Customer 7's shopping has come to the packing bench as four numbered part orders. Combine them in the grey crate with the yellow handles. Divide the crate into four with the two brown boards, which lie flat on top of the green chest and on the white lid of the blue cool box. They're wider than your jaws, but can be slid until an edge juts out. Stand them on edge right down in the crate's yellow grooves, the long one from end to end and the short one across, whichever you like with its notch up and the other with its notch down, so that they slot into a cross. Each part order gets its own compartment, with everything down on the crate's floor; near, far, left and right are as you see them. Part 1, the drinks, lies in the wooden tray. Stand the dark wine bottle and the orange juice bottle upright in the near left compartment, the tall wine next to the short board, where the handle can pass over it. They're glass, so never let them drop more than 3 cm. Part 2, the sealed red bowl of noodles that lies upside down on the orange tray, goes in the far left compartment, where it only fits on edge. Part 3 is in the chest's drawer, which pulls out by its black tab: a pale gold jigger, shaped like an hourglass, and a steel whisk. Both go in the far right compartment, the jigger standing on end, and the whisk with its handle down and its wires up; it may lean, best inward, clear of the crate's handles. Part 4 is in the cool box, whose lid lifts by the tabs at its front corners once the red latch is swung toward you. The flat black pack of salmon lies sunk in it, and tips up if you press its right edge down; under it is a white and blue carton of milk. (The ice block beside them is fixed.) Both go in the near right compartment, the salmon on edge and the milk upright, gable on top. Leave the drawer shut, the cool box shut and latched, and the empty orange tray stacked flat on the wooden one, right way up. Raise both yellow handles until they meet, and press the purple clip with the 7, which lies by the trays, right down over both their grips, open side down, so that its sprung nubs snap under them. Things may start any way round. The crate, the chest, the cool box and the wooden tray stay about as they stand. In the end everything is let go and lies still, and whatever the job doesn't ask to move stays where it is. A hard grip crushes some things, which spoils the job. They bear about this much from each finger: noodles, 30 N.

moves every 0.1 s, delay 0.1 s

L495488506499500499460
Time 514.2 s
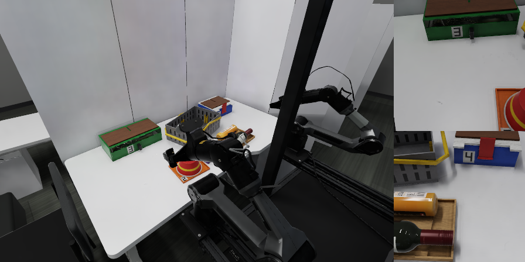C533 R599603476433545559566501575100 L487601377443550565577506564100

L489475511498499498460
L484465518498499498464
L481460523500499498483
L478461528500499498493
L477463531
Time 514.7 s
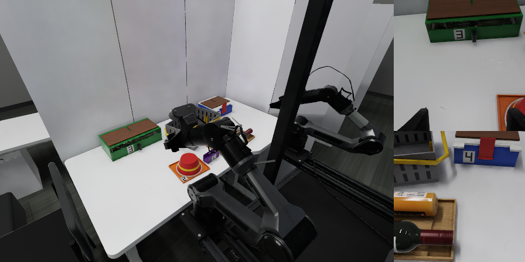C533 R599603476433545559566501575100 L482592382444555562576506564051

L476467534500500499500
L477470536500500499500
L482478528
L483481530500500500500
L481481533500500500500
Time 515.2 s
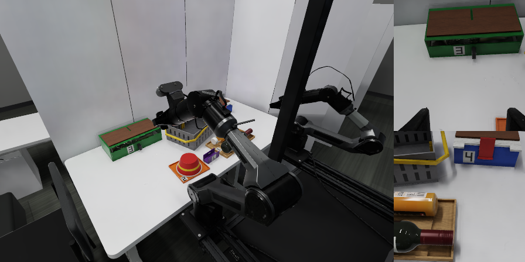C533 R599603476433545559566501575100 L474582394445559559576505565051

L483483530
L482483533501500500500
L481484536
L483485533
L483488536501501500500
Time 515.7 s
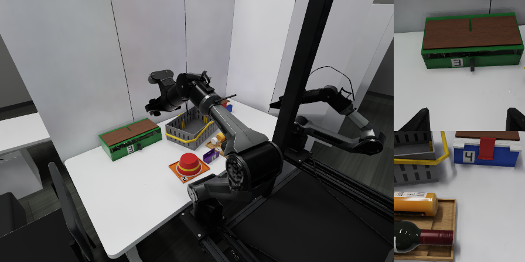C533 R599603476433545559566501575100 L466578405446562557576505565051

L483490539
L484492538500501500500
L484495540
L483497541500501500500
L484498541
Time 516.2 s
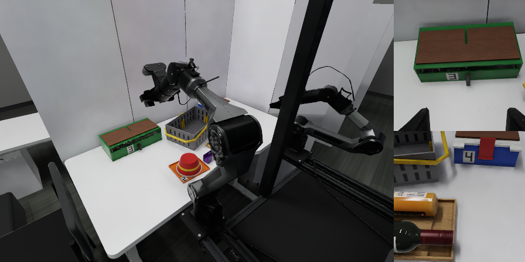C533 R599603476433545559566501575100 L459577419447564556576506565051

L485501542
L486502543501501500500
L486502543
L487505543500501500500
L488508544
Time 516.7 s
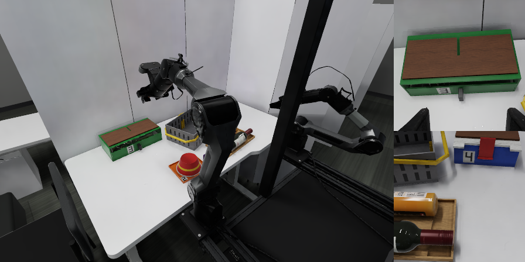C533 R599603476433545559566501575100 L453581435449567554576506564051

L488510544501502500500
L489512544501502500500
L490513544
L492514544501502500500
L493517543
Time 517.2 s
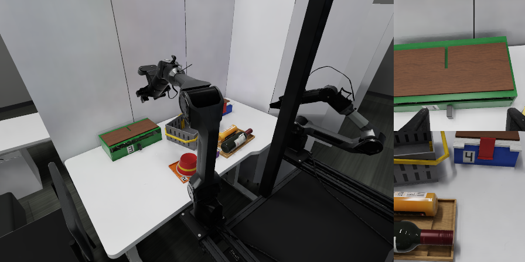C533 R599603476433545559566501575100 L447589451451570552577507563051

L493518542501502501500
L494519541501502501500
L495521541500502500500
L497522540
L498521537
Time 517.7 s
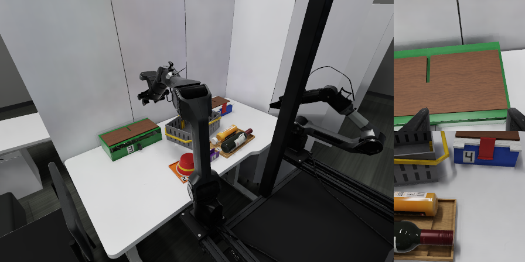C533 R599603476433545559566501575100 L444600465452572551578508562051

L499513528502502501500
L500510524
L501508521502502501500
L501508521
L502507519
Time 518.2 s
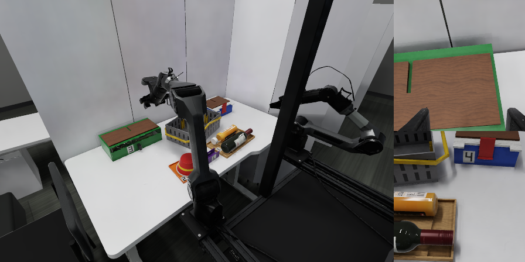C533 R599603476433545559566501575100 L443608474453573550579509561051

L502505516
L502502515
L502501514502502501500
L502500513
L502501513
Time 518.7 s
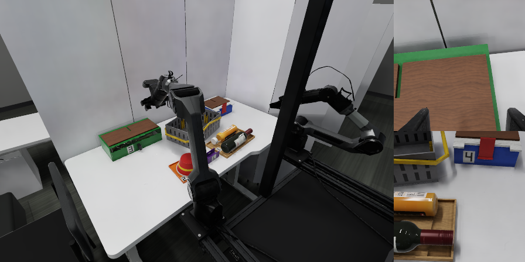C533 R599603476433545559566501575100 L442612477453573550579509561051

L503501513
L503499511
L503496509
L502494508
L502494507
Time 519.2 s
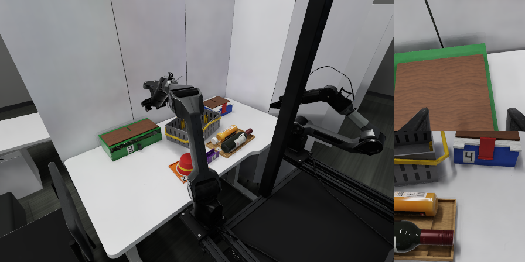C533 R599603476433545559566501575100 L442614479454574550579509560051

L503494507
L503495507
L502496506
L501497504
L500499502
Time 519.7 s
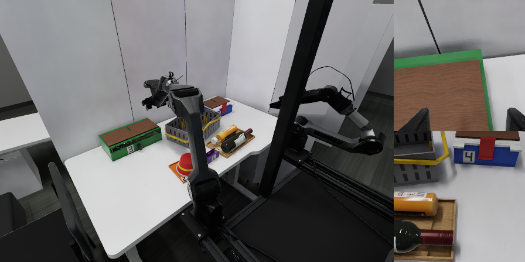C533 R599603476433545559566501575100 L443613481454572551580509560051

L500500500
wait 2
L495513505
L489526510
L487529512
L485533512
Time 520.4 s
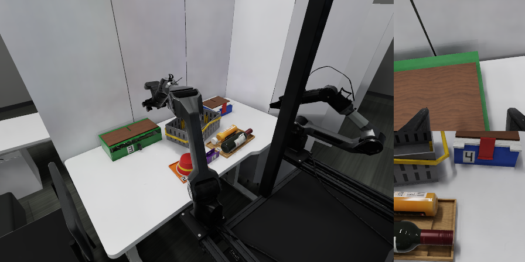C533 R599603476433545559566501575100 L442618483454572552580508559051

L483533513
L483527511
L483529512
L483531513
L484527511
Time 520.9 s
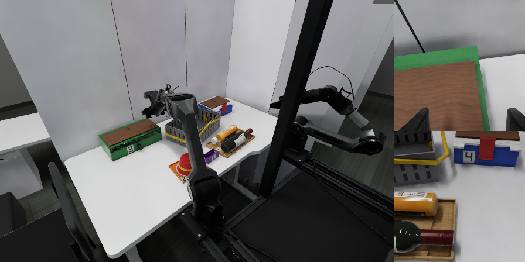C533 R599603476433545559566501575100 L438632489455572552581508559051

L488523505
L491517501
L493514499
L494514498
L494512496
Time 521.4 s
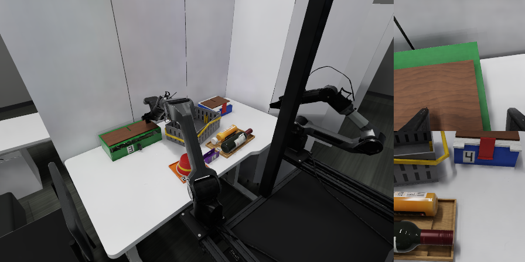C533 R599603476433545559566501575100 L436640492454572553581508559051

L495509495
L488506488
L481504482
L475504477
L472503473498498499500
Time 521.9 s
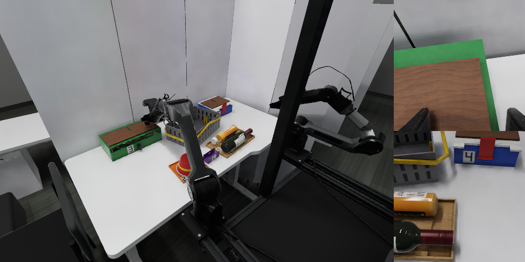C533 R599603476433545559566501575100 L434642491454571554581508558051

L472504472498498498500
L472504471498497498500
L472504471498498499500
L472504470498498499500
L479504477498498499500
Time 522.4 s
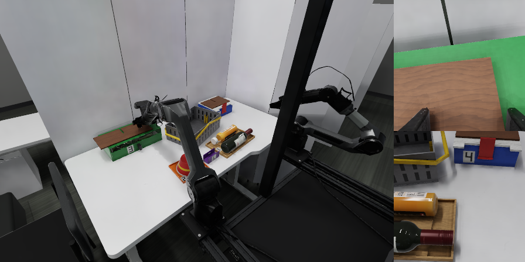C533 R599603476433545559566501575100 L425642484454571554581508558051

L486504483498498499500
L493504488498498498500
L495503490498498498500
L496489490498498498500
L496474489498498499500
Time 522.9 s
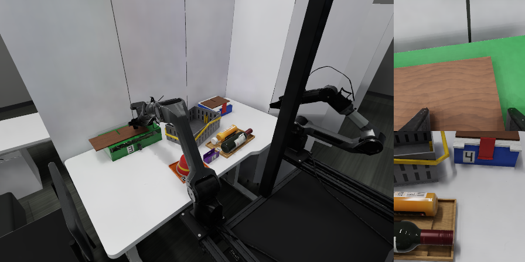C533 R599603476433545559566501575100 L422642481455571554581508558051

L484472482500496501500
L472472477503494504500
L466478475505493506500
L466484471505494506500
L468485470505495507500
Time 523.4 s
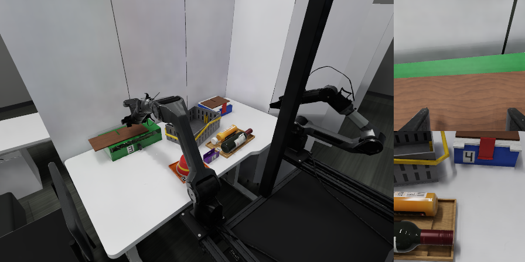C533 R599603476433545559566501575100 L414635474449569552577509563051

L470484472505496507500
L471482470506496507500
L472482468507497507500
L475482469507497507500
L477483466507498506500
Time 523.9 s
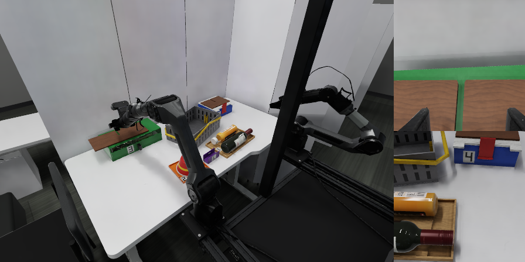C533 R599603476433545559566501575100 L402631461441561553572511568051

L480483464507499506500
L483484465507500505500
L488485462507501504500
L493487462507502502500
L496489463507503501500
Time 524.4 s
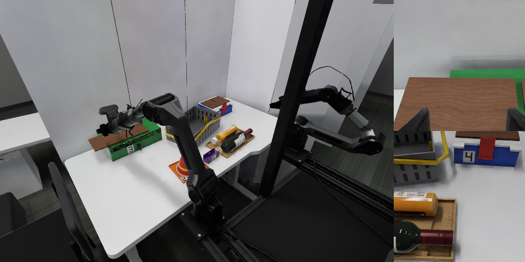C533 R599603476433545559566501575100 L395626446436553556570510570051

L498491475505502501500
L503493480505502500500
L506495482504502499500
L507495483504503499500
L505495484503502499500
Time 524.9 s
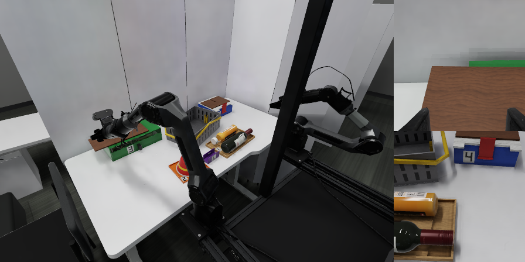C533 R599603476433545559566501575100 L395625436438549561572505569051

L504496487503502499500
L504496489503501499500
L504496490
L504496490502501499500
L503496490
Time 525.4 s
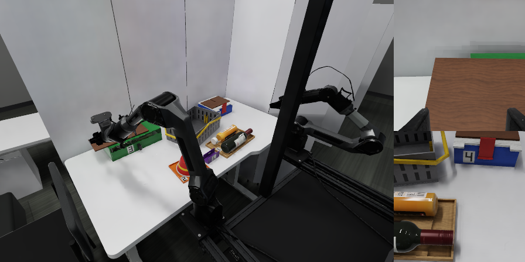C533 R599603476433545559566501575100 L397625432441548564574501567051

L502496491
L502496494
L501497496
L501496498
L501497498
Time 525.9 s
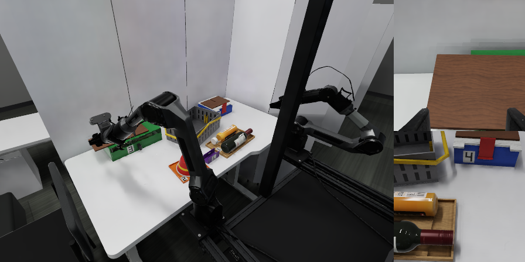C533 R599603476433545559566501575100 L397624430442548565574500567051

L501497498
L501497498
L500497498
L499497499
hold
hold
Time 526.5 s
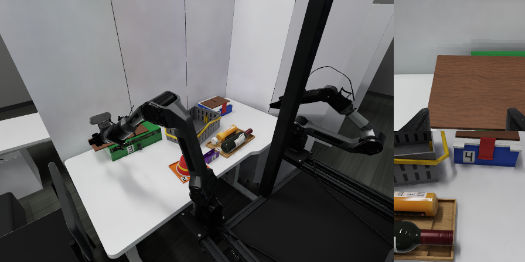C533 R599603476433545559566501575100 L398624429441548565574500567051

hold
L509498495497505506505
L517495490494509511505
L522495489491512516500
L521495490491512518500
L516499493490512518500
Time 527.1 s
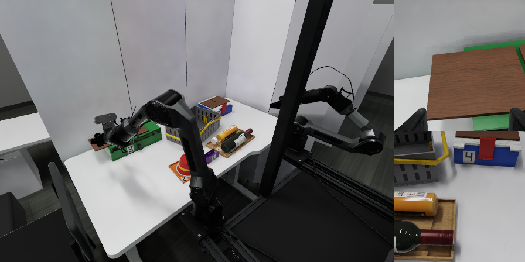C533 R599603476433545559566501575100 L403622426443546568580513559054

L510502496490512519500
L505505498491512519500
L502506500491511519500
L500509500491510519500
L498513501490510519500
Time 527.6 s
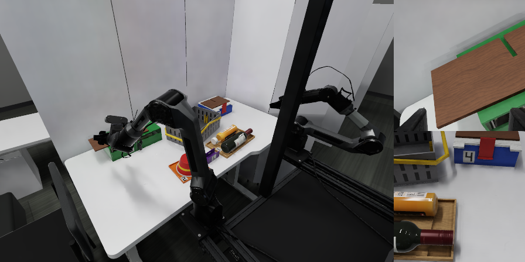C533 R599603476433545559566501575100 L407622425444540572581542540054

L497515500490509519500
L496515500490508519500
L495515499491507519500
L495515498491507519500
L494514498490506520500
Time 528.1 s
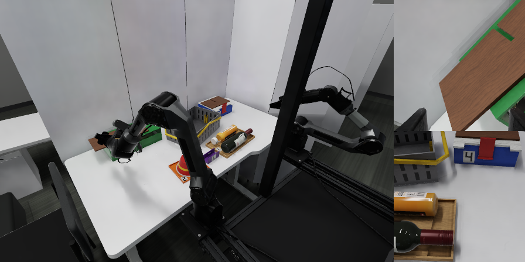C533 R599603476433545559566501575100 L406625425444534575570568522054

L493514497490505520500
L490515498490505520500
L488516499490504520500
L483517501490504521500
L478516504490503522500
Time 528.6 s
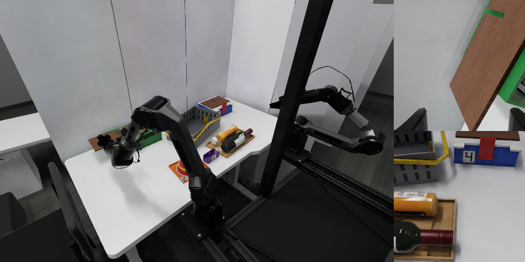C533 R599603476433545559566501575100 L403630425442529576549587505054

L473517507491503522500
L471520510491502522500
L469521515492502520500
L471520517493502518500
L477515516495501513500
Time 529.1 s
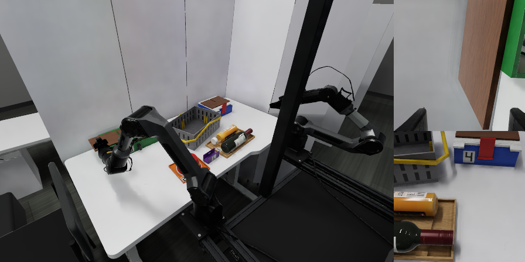C533 R599603476433545559566501575100 L392637427438521576521597490054

L483509519497501507500
L487505519499501503500
L489504519
L493506513
L494508511
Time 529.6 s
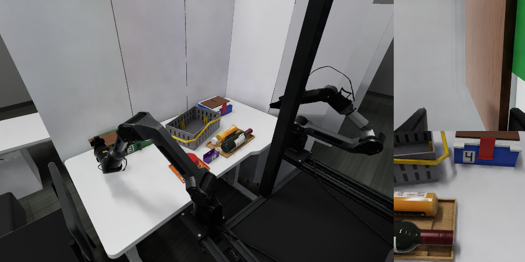C533 R599603476433545559566501575100 L385638433438516576510599487054

L495507510
L494507510
L495507511
L495507511
L495507511
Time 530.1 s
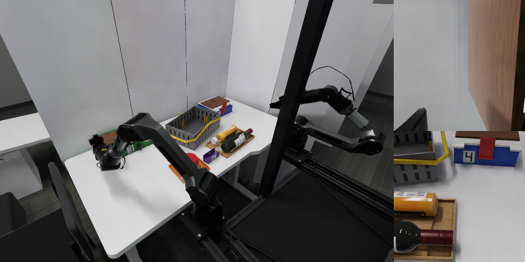C533 R599603476433545559566501575100 L382638436438516576509599487054

L496507508
L498507506
L499507504
L500507504
L500507504
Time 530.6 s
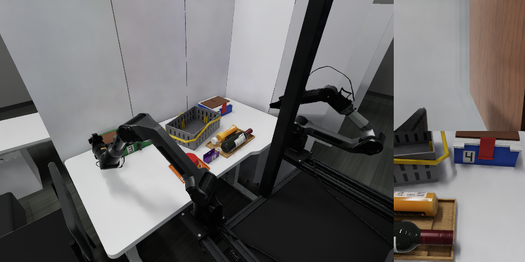C533 R599603476433545559566501575100 L381638437437517576510599487054

L500507504
L501506503
L500504502
L500502501
hold
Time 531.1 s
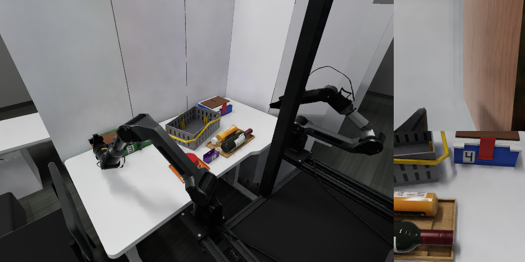C533 R599603476433545559566501575100 L381640438438518576512598486054

hold
hold
R490490498493499502460 L500500500500500500460
R481480495487497505460 L500500500500500500460
R475475496484497506460 L503485499501500500460
R475476497484498506474 L506469498501500501477
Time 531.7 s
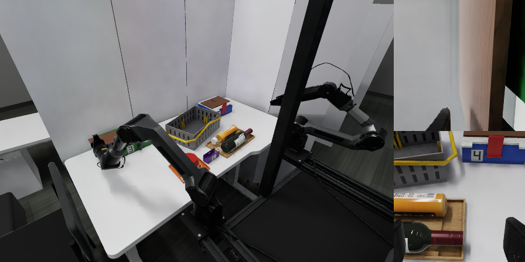C533 R596600475431548554565508576061 L381641438437519576513598486015

R475478499485498506486 L509456498501501501494
R483484500490499504500 L508466498501501500495
R482485502490499504500 L517470507503504499495
R479483503489499504500 L526473515505506498495
R476481503487499505500 L535473521505507496495
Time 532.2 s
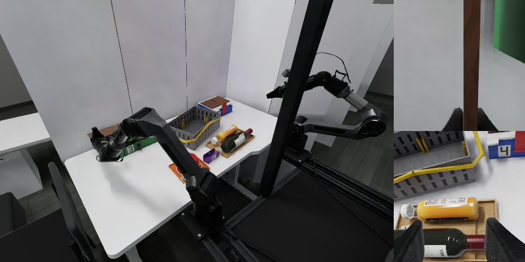C533 R588593474427553543562525574041 L384631438438519576513598486006

R481484503490499505500 L528477518504506498495
R480485504490500505500 L529477518505506498495
R477484506488500505500 L531478518505506497495
R473482507487500505500 L536477520506507496495
R479486505490500504500 L528479516505506497495
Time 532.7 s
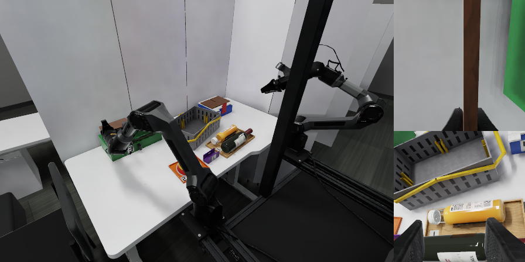C533 R580587475424555534560540570041 L395625446445519581518598489006

R478487507490500504500 L530480516505507497495
R475486508489500504500 L533480517506507497495
R471484510487500505500 L539478519506508496495
R479488508490500504500 L531481515506507497495
R478488509490501504500 L531480515506507497495
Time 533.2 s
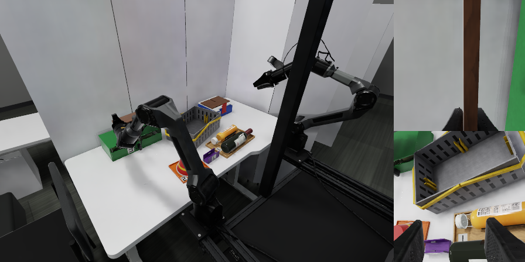C533 R571582477421556524557553562041 L408621453453519586522597491006

R475488510489501504500 L534480517506507496495
R471486512487501505500 L540479520507509496495
R478489509490500504500 L532481517506507497495
R477491511490501504500 L531483517506507497495
R474491514489501504500 L532483519507508496495
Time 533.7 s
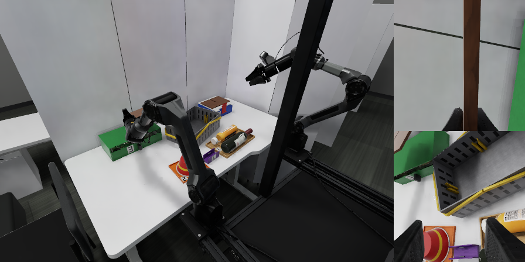C533 R562578480419556517555564553041 L420618460461518590527596493006

R469492516486502505500 L538483524508510494495
R476493513490502504500 L529483518507508496495
R476494514489502504500 L530483519507508496495
R473495517488502504500 L532483522507509496495
R468494519486502505500 L538483527508510495495
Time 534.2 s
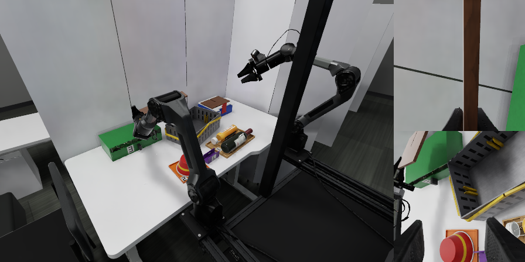C533 R552576485417554509553574542041 L431617468470517594534594494006

R477496515489502503500 L529483521507508496495
R476498516489502503500 L528484521507508496495
R474498519488503504500 L529487523507509495495
R469499522486503505500 L535488527507510494495
R477499517490503504500 L528489520506508496495
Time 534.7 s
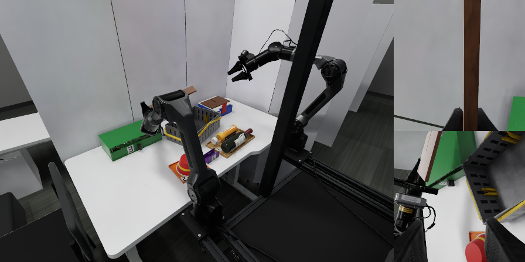C533 R541576491415553501551582527041 L443615478481514597539592494006

R477500518490503503500 L530489519506509496495
R475501519489503503500 L531488520506509495495
R473503521487503504500 L534488522506509494495
R477503518489503503500 L530488518506509495495
R480503517490503503500 L519489511505506497495
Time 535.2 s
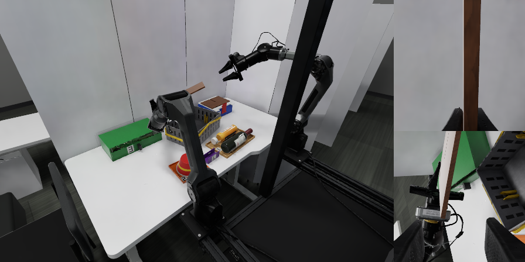C533 R531578497413550496549586512041 L454615486492512599544589493006

R483503515492503503500 L509489505504503498495
R484503514493503503500 L504489502504502499495
R486503513494502502500 L503489501504502500495
R488502512495502502500 L503489501504502500495
R490502510495502502500 L503489501504502500495
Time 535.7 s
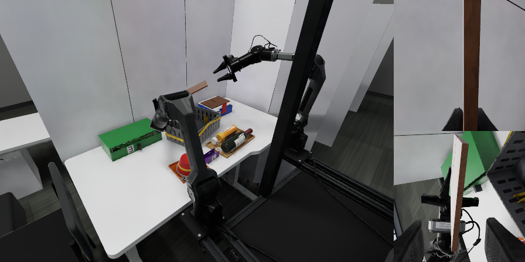C533 R525579502412547494547588502041 L457615488494511599546589493006

R492502509495502502500 L502491501503501500495
R492501510496502502500 L501493500
R492501510496502502500 L501496500
R493501509497501501500 L501497500
R496500507 L501497500
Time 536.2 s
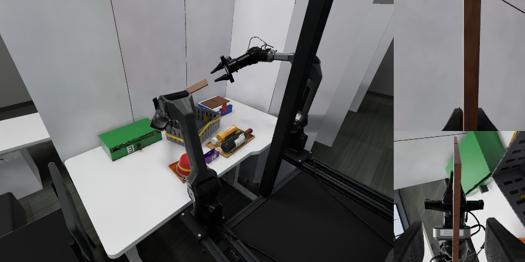C533 R522580504411545493546589496041 L458613488495509599546589494006

R498500505 L500498500
R499500503 L500498500
R499500502
R499500502
R499500502
hold
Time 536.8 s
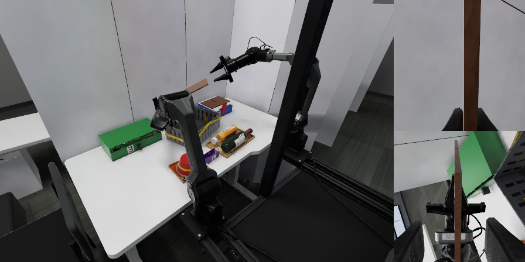C533 R521580505411545493545589495041 L458613488495509600546589494006

hold
hold
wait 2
R487507499
R477512499
R472515499
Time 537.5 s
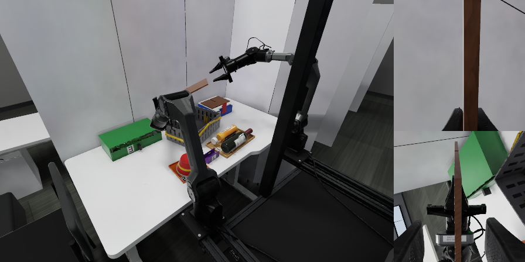C533 R520581506411545492545589494041 L458613488496509600546589494006

R479510500
R482507501
R484505501
R484505500501501501500
R486505500
